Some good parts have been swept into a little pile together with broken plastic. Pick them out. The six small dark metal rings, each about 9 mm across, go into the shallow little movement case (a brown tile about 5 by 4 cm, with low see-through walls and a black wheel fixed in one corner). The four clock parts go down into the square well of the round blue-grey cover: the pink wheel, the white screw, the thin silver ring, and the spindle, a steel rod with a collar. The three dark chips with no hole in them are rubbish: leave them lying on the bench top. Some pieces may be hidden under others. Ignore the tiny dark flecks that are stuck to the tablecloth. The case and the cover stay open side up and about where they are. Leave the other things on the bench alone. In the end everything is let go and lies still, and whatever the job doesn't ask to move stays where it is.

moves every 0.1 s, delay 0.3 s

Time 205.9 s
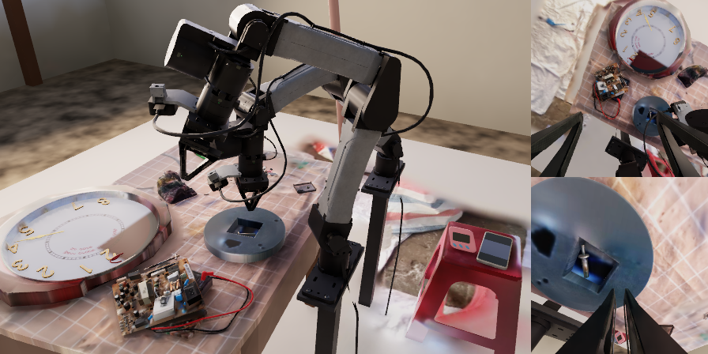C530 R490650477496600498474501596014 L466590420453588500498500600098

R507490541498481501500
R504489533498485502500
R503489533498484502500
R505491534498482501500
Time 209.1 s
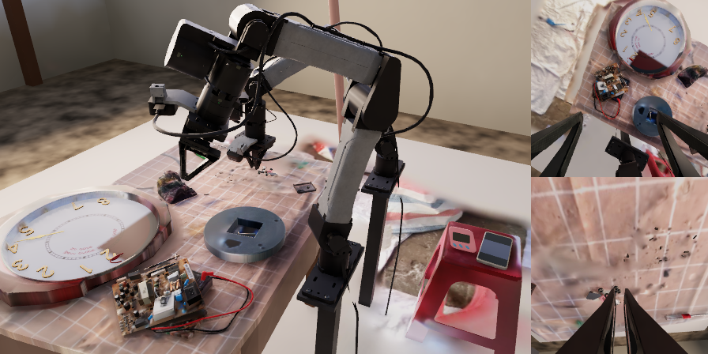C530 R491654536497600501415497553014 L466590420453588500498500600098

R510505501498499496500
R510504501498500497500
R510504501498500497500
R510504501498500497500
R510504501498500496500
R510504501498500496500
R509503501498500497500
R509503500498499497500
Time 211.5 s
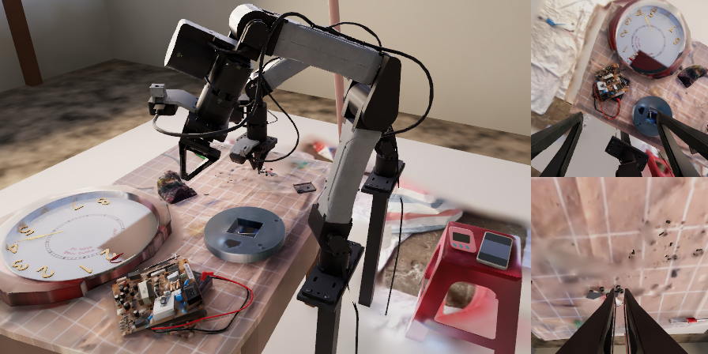C530 R493656537500600501414499550014 L466590420453588500498500600098

R502511499
R501509499
R501506499
R499503499
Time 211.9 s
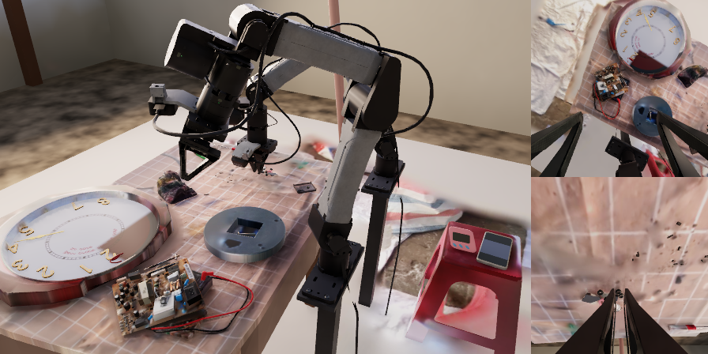C530 R493659537500600501411499546014 L466590420453588500498500600098

R499502499
R500502499
R500502499
R500502499
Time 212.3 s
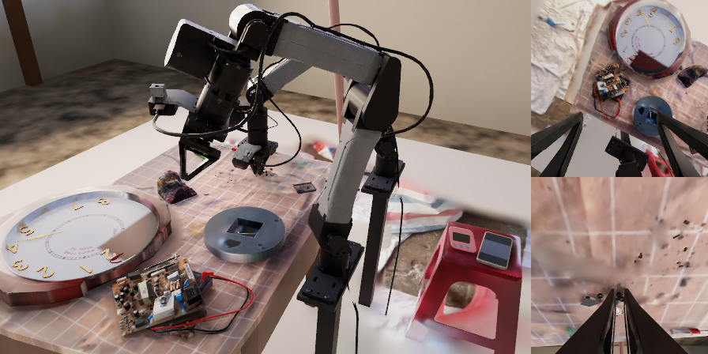C530 R493660537500600501411499546014 L466590420453588500498500600098

R500502499
R500502499
R500502499
R501502499
R501502500
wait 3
R500500499500500499495
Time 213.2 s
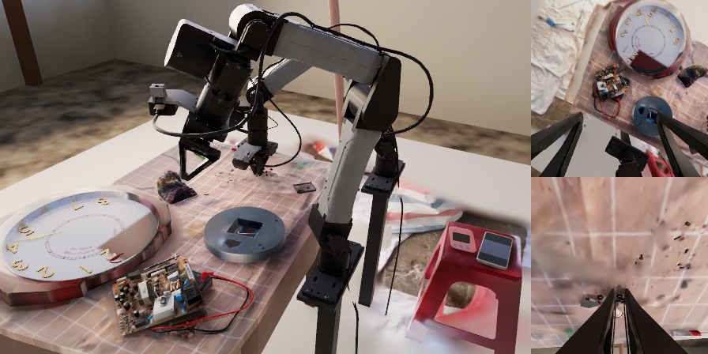C530 R493661537500600500411500545014 L466590420453588500498500600098

R500500499500500499495
R500500500500500499495
R500500500500500500495
R499500500500500500495
R499500500500500500495
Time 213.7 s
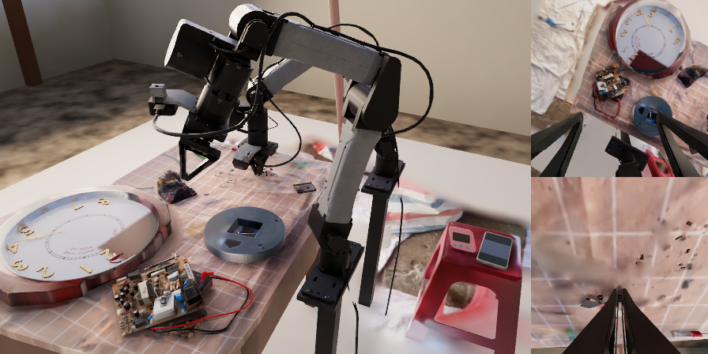C530 R493661537500600500411500545008 L466590420453588500498500600098

R499500500500500500495
R499486500500500500508
R499472500
R507463496500496500500
R514457491500493501500
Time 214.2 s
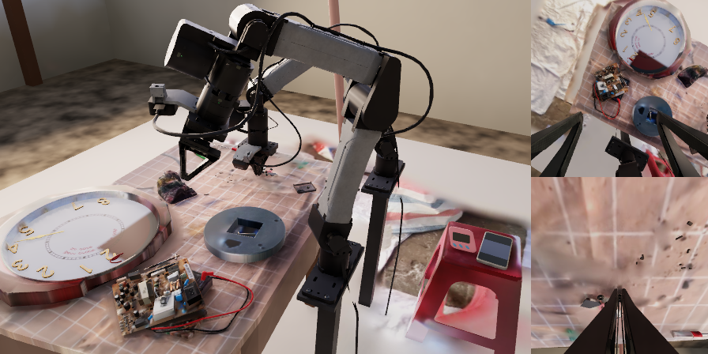C530 R493661537500600500411500545007 L466590420453588500498500600098

R528465484500487500500
R537473479500482501500
R537484478500482500500
R537490477500481500500
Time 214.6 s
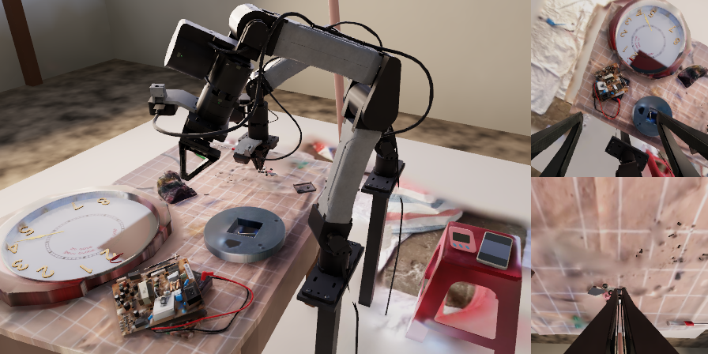C530 R495654536501600500410501543007 L466590420453588500498500600098

R534491478500481501500
R529491480500483502500
R528489479500482504500
R526490479499482504500
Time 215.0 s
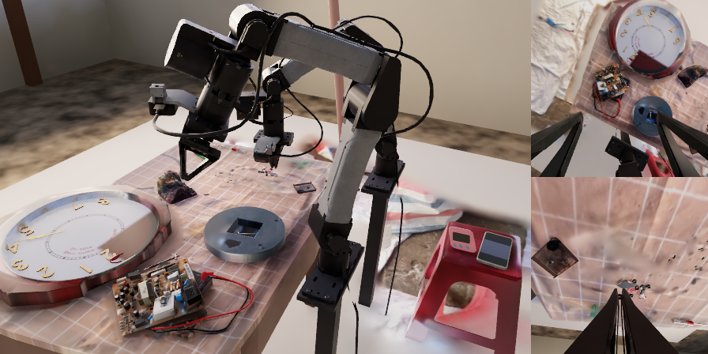C530 R507651530503600500404503526007 L466590420453588500498500600098

R526491481499483504500
R521495483499484504500
R517499485499486504500
R514502486499487503500
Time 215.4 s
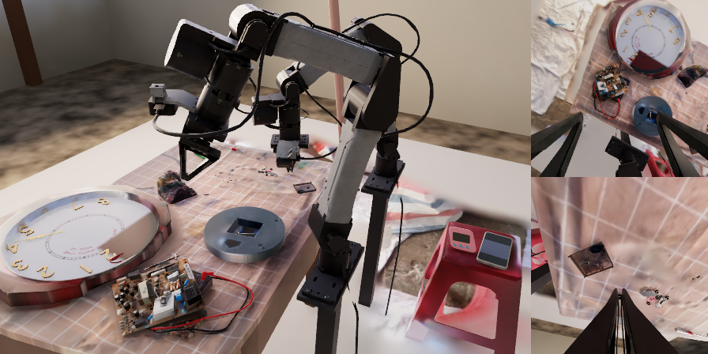C530 R517651523504600500400504508007 L466590420453588500498500600098

R509500489499490504500
R502501492499493504500
R498501494499495504500
R496502494499496504500
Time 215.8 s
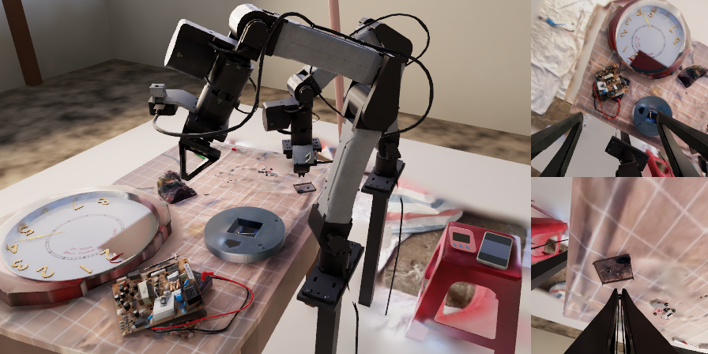C530 R524653519504600500400504494007 L466590420453588500498500600098

R497504495499496503500
R498505495500496502500
R498506496500496502500
R498506496500497502500
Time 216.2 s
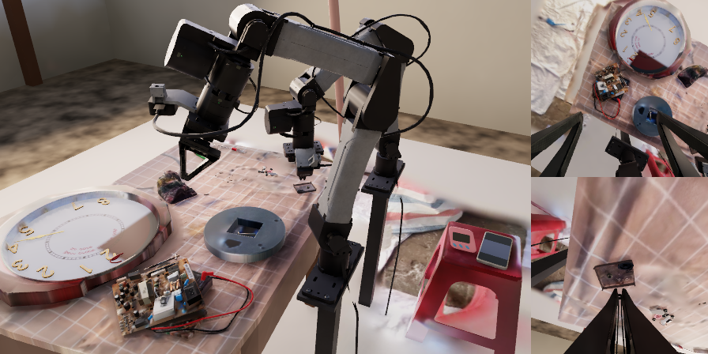C530 R524654517502600500401502490007 L466590420453588500498500600098

R499503497
R499500497
R499499497
R500499497
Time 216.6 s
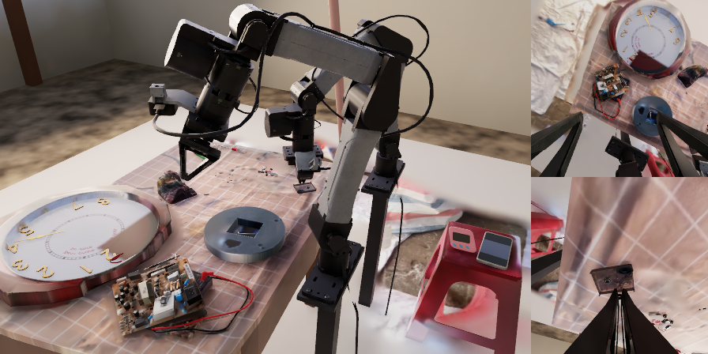C530 R524656517501600500401501488007 L466590420453588500498500600098

R501499498
R501499498
R501499498
R502499498
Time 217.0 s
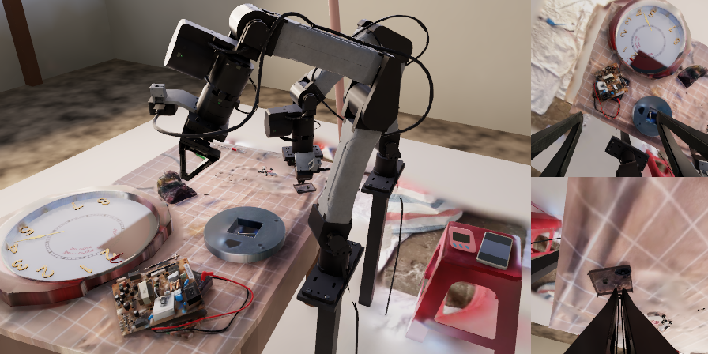C530 R523657517500600499401500488007 L466590420453588500498500600098

R502503497500497500500
R503507495500496500500
R503509496500496500500
R502510496500497500500
R500505496
R499502496
R499500496500498501514
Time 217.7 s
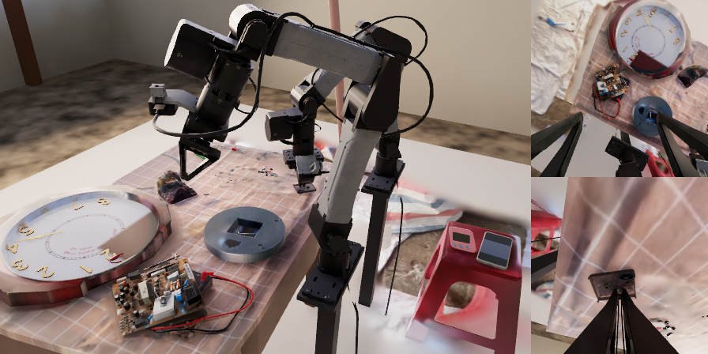C530 R524659517501600500401501486007 L466590420453588500498500600098

R499500497500498501509
R499500497
R497500496
R498500497
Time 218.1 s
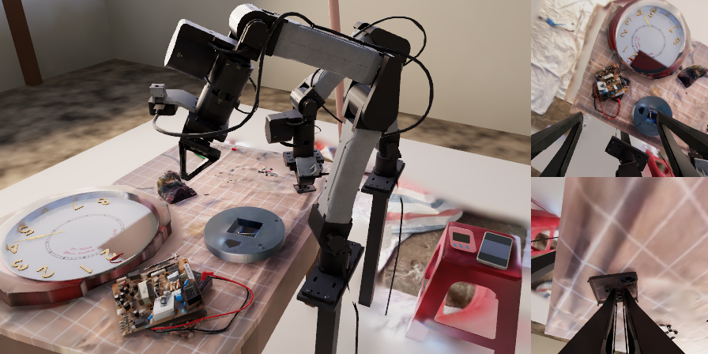C530 R524660517502600500401502485015 L466590420453588500498500600098

R498500497
R498500497
R498489497
R498478497
R497469498500500502500
R496461499500502502500
R494466503500510502500
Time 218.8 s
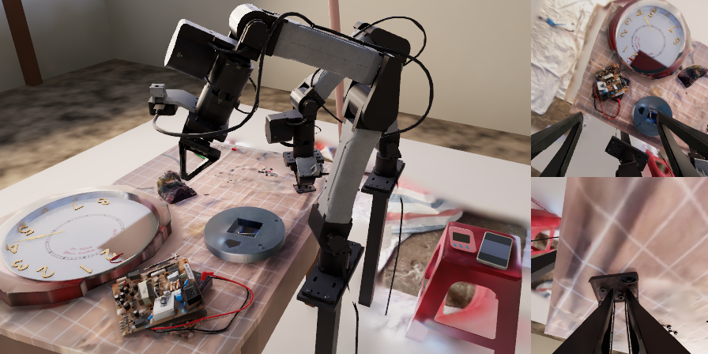C530 R524660516502600500401502485017 L466590420453588500498500600098

R494473506500517500500
R494483509501523499500
R492487511501527499500
R490491512501529499500
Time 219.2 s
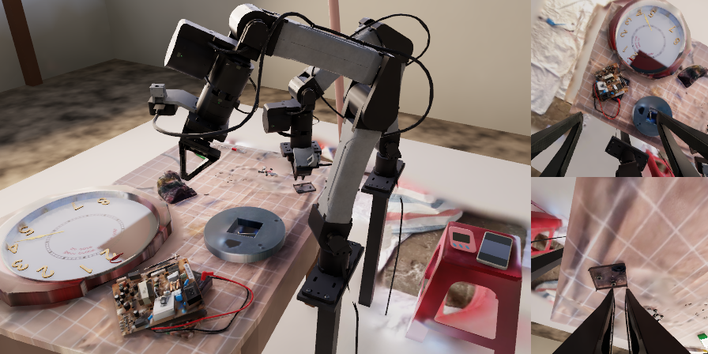C530 R521652516500600499401499487017 L466590420453588500498500600098

R488493512501529499500
R487493512501529499500
R486493511501529500500
R486493511500530500500
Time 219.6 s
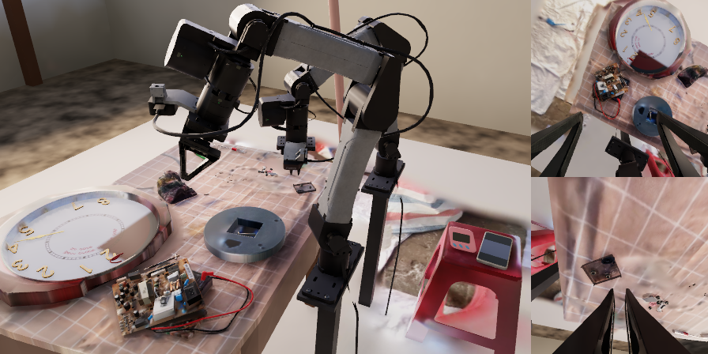C530 R519650519500600499401500511017 L466590420453588500498500600098

R486492511500530500500
R486492511501530500500
R486492510501529500500
R486493510501529500500
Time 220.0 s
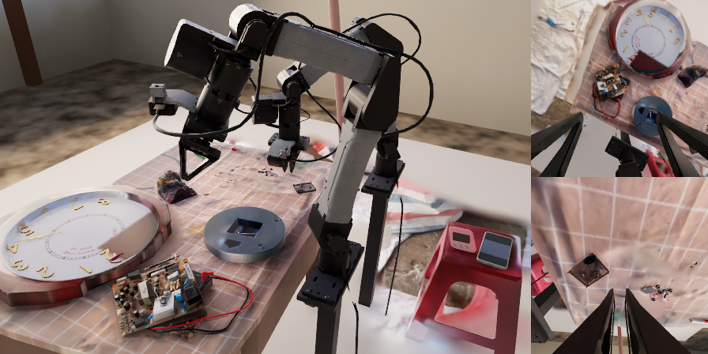C530 R514650523500600499407501537017 L466590420453588500498500600098

R486493511501530500500
R486493512500530500500
R486492512500530501500
R486492511501530500500
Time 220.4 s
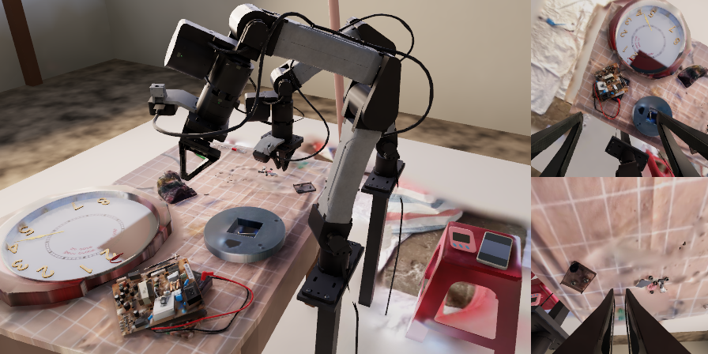C530 R510650526500600500420501560017 L466590420453588500498500600098

R485492510501530500500
R485493510501530500500
R486493511501530500500
R486493512501530500500
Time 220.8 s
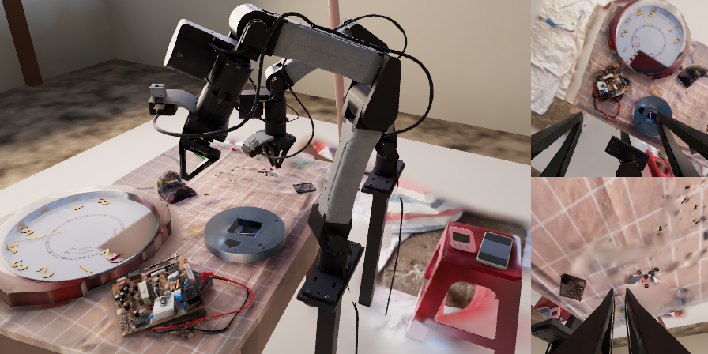C530 R506650529500600500440501580017 L466590420453588500498500600098

R486493512501530501500
R486493512501530501500
R486493512501530500500
R485493512501530500500
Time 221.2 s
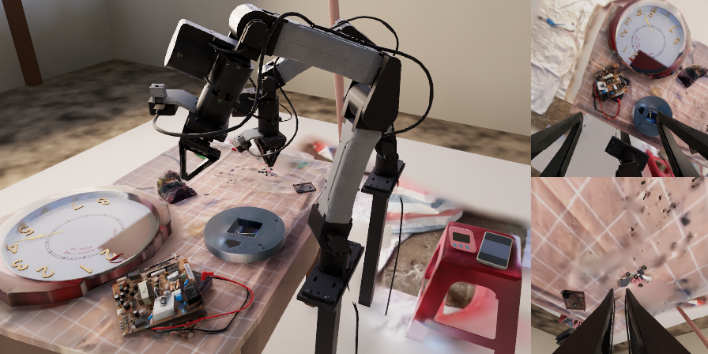C530 R501650532500600500463500593017 L466590420453588500498500600098

R485494512501530500500
R487497512501530500500
R488500511501530500500
R492504509501530500500
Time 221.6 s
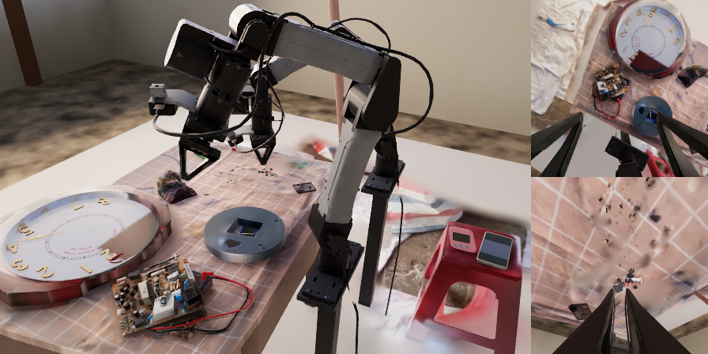C530 R497650535500600500490500599017 L466590420453588500498500600098

R494505507501528501500
R494503506501523502500
R495504505501517502500
R497506505501512501500
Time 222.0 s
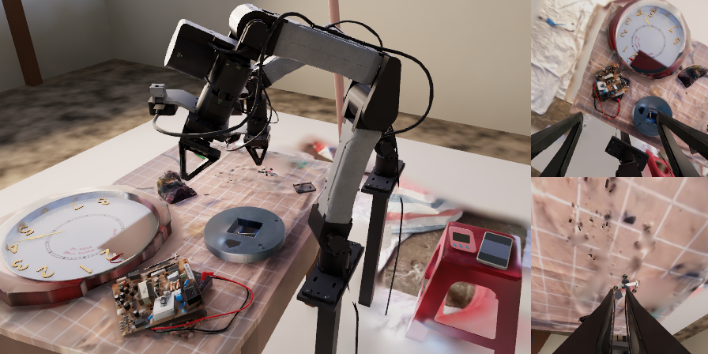C530 R495652538502600500516500599017 L466590420453588500498500600098

R499509504501509501500
R500509504501508501500
R499507504501507501500
R498503504501506501500
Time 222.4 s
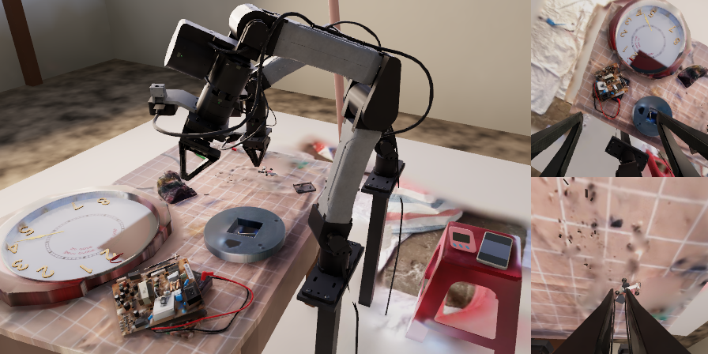C530 R494654538501600500531500595017 L466590420453588500498500600098

R497501504501504501500
R498500504501503501500
R499500504501503501500
R499500504501503501500
